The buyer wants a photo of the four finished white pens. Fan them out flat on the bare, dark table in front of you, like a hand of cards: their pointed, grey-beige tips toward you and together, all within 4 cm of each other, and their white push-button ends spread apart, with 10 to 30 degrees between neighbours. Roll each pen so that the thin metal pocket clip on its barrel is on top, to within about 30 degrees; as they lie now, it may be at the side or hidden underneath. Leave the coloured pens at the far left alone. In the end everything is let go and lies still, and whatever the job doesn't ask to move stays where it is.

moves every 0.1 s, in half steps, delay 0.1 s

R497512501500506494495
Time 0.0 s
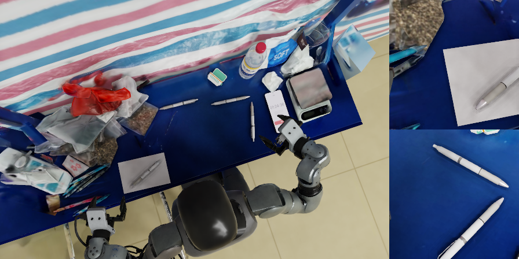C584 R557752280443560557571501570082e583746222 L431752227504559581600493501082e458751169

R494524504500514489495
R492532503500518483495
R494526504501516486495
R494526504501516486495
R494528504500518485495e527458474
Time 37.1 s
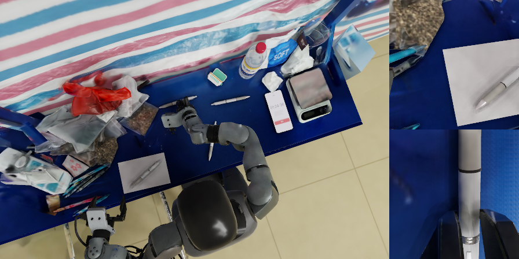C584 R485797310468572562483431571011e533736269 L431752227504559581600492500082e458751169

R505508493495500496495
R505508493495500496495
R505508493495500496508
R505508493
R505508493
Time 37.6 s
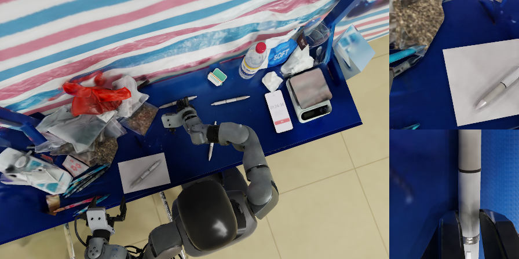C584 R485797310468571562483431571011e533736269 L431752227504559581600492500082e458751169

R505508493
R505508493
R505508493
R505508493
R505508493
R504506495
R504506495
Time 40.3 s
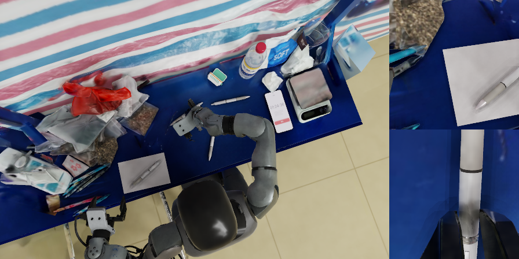C584 R494795296465591520443462573011e544724274 L431752227504559581600492500082e458751169

R502480484487460490500
R503480486489460489500
R503480486490460487500
R503482486491460486500
R501482486491460486500
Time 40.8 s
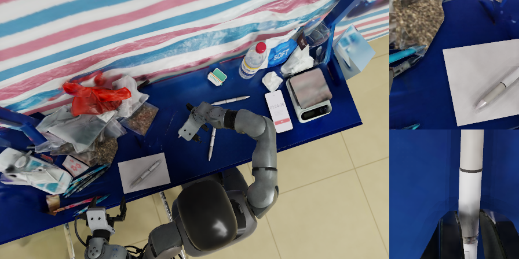C584 R497795289475597497420481557011e543722274 L431752227504559581600492500082e458751169

R501484486493462486500
R503484486493462486500
R503486486495462485500
R503486486496460483500
R503486486498460482500
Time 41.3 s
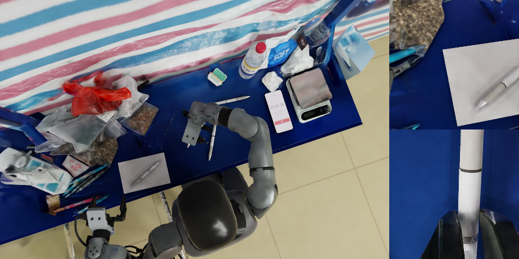C584 R501794283494598483405500531011e538722274 L431752227504559581600492500082e458751169

R505486487498462482500
R499488497501476492500
R499490497503478493500
R498490495504476491500
R496490494502476490500
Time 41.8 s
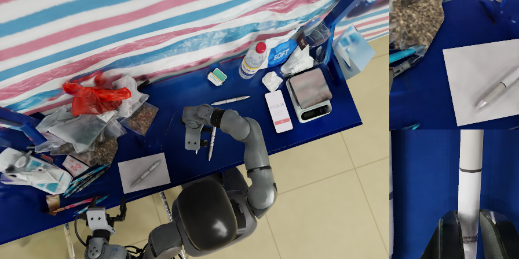C584 R504794278513597481401515508011e533722273 L431752227504559581600492500082e458751169

R497492497504478491500
R499492497504478491500
R498492495506478491500
R494492498504482495500
R494494500503486497500
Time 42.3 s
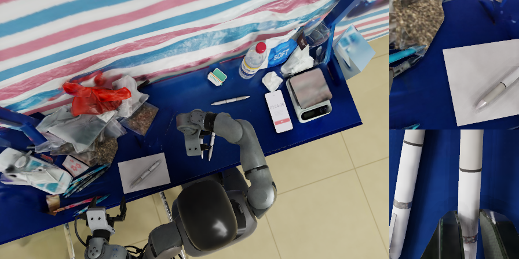C584 R506794275526595484404525493011e528723272 L431752227504559581600492500082e458751169

R494498500503486497500
R493498502505486498500
R493498502505488498500e481486494
R493498502503488499500e481486494
R493498497502490501500
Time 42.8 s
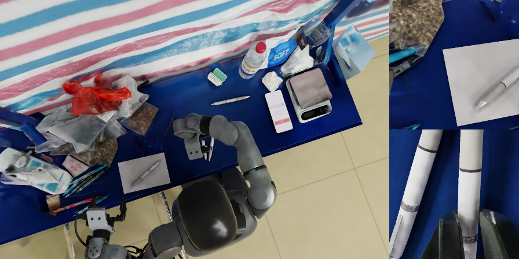C584 R507795274534593488407532482011e526723271 L431752227504559581600492500082e458751169

R493498502
R490498504
R487500506
R486502507
R486504507
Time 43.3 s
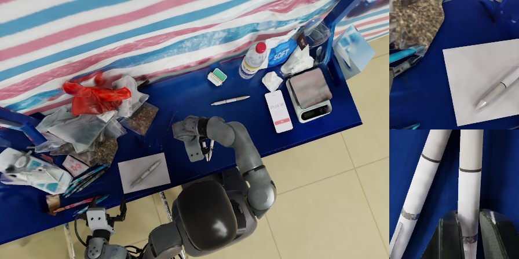C584 R507796273535593489408533480011e524723270 L431752227504559581600492500082e458751169

R489504506
R489504506
R489504506e487498495
R489506506e487498495
R490506509
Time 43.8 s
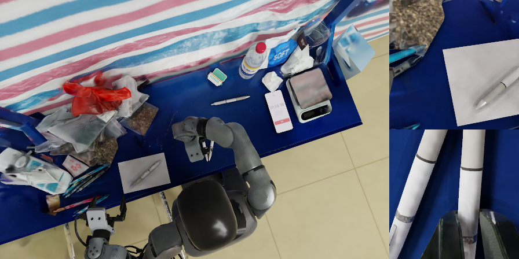C584 R507797273536593490408533479011e523724269 L431752227504559581600492500082e458751169

R490508509
R489506506502502505500
R489506506502502505500
R489506506502504507500
R489504506501504509500
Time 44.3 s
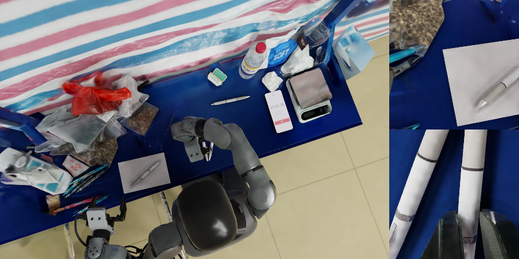C584 R507797273538592490409535477011e522724269 L431752227504559581600492500082e458751169

R490504504501504509500
R490504504501504509500
R489504506502504507500
R489504506502504507500
R489504506503504508500
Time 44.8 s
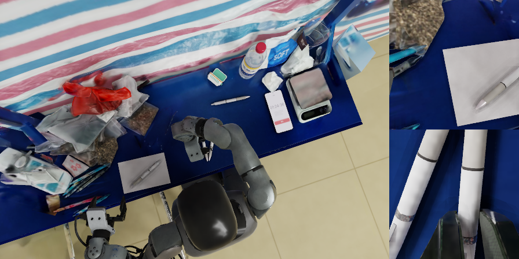C584 R507797273538592489409535477011e522724269 L431752227504559581600492500082e458751169

R488504504503504508500
R488504504502504507500
R489504506501504509500
R487504506501504509500
R488502504501504509514
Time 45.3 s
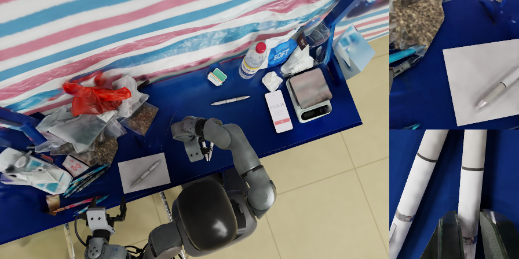C584 R507797273537592489409535478011e522724269 L431752227504559581600492500082e458751169

R490500504502504507514
R488494504501502509509
R484494502501502509500
R481484503501500509500
R479472505501500509500
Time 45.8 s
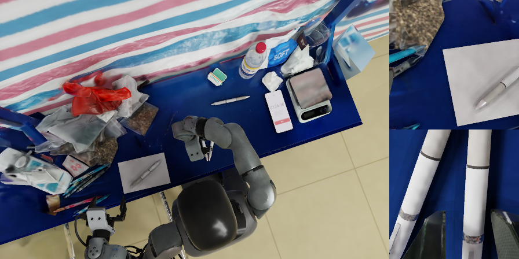C584 R508797273537592490408534480024e523722269 L431752227504559581600492500082e458751169

R477468504501500509500
R478466502499500513500
R479464498498500516500
R480462496496500520500
R477464493496498520500
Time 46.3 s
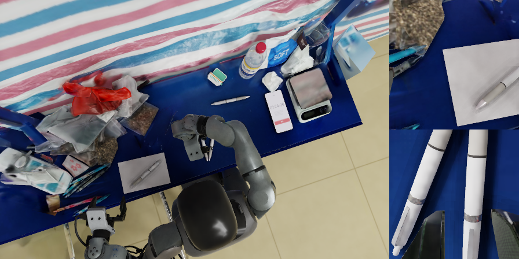C584 R506791273532594489407530479024e524718270 L431752227504559581600492500082e458751169

R479474494498498516500
R482484497499500513500
R483492500501500509500
R481492503501500509500
R481492505501500509500
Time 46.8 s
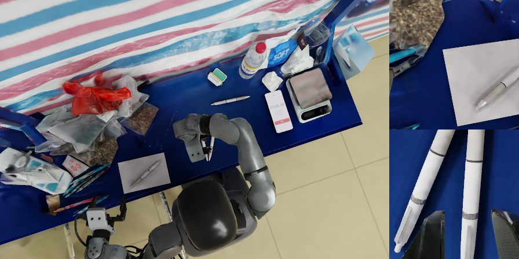C584 R506789272529595488406526478024e526715271 L431752227504559581600492500082e458751169

R483490506501500509500
R483492506501502509500
R483492504501502509500
R483492504501502509500
R483492504501502509500
R483492504502500507500
R483492504502500507500
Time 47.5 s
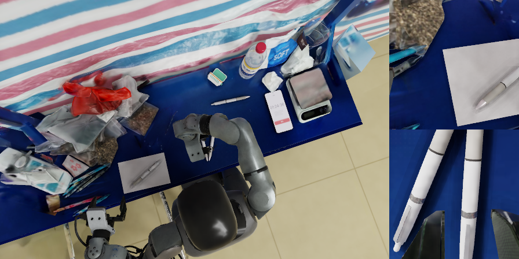C584 R505788272528595488406525478024e526715271 L431752227504559581600492500082e458751169

R486494503502500507500
R488494504502502507500
R488494504500502506500
R490494504
R490494504e493490497
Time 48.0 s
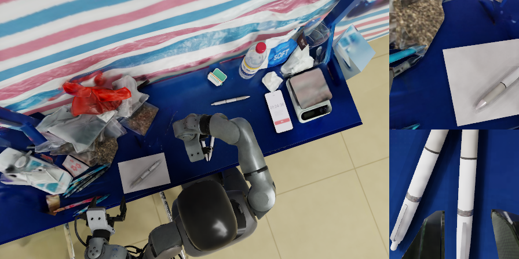C584 R505788273527595488406524478024e526714271 L431752227504559581600492500082e458751169

R490494503e493490497
R492496503
R492496503
R492496503
R490496503
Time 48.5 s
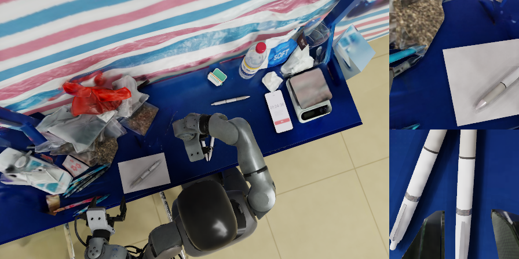C584 R505788272527595487405524478024e526714271 L431752227504559581600492500082e458751169

R490496503
R492496503
R492494503
R492494503
R491496505
R491496505
R491496505
R492496503
R492496503
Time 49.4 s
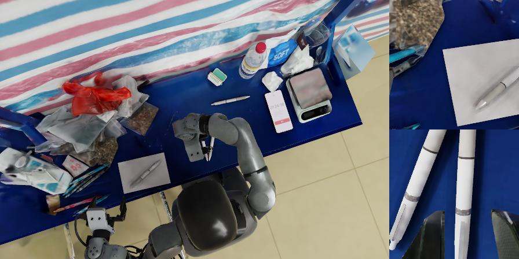C584 R505788272527595487405524478024e526713271 L431752227504559581600492500082e458751169

R493496506503498503500e498496499
R496498511505496504500e500494500
R503500520509492504500e502494501
R508502529514488503500e506492502
R515502538516484502500e507490503
R518502546521478502500e509490504
R522502554523474501500e511488504
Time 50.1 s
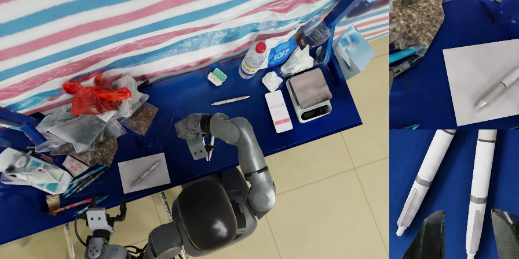C584 R508789278528596498408526472024e527713272 L431752227504559581600492500082e458751169

R525502557524470499500e512488503
R527500562524466499500e514488503
R529498563524462499500e516486504
R531496564522458498500e517484505
R530494561521454495500e518484503
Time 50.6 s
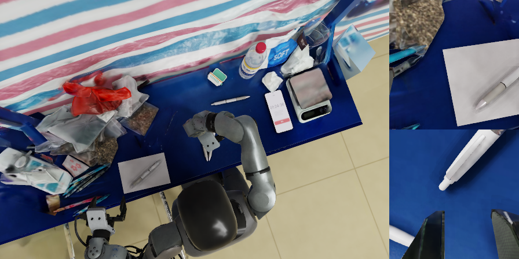C584 R514790290527594520417534455024e530711273 L431752227504559581600492500082e458751169

R530492559520452493500e520486504
R530492555518448492500e520486504
R529490552516448491500e521484502
R528490548513446490500e521484502
R529490541509446488500e521486502
